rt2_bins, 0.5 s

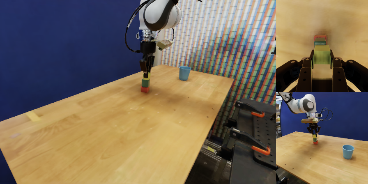R 630 8 97, -1 -3 -100, 22 -98 3, 31. Camera 230 592 327, 56 -71 -42, -78 -63 3

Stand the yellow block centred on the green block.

0 128 128 128 128 127 128 255
